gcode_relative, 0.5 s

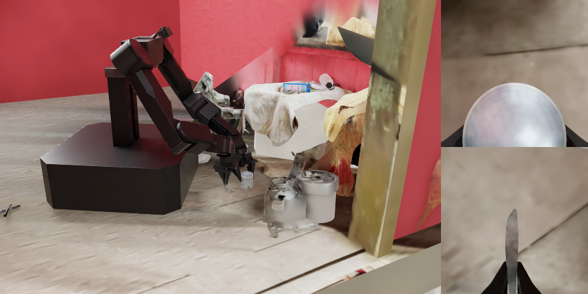R 368 -80 90, 1 2 -100, 100 -9 1, 8. L 456 42 59, 32 -51 -80, -86 -50 -2, 62. Camera 531 -1765 877, -10 93 -34, 99 11 0

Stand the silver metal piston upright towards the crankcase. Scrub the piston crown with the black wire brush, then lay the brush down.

T1 G91 G1 X1.6 Y-9.1 Z9.9 A0.7 B-1.6 C19.6 S0.0
T2 G91 G1 X1.9 Y-64.4 Z-2.7 A-0.4 B0.2 C-1.2 S39.8
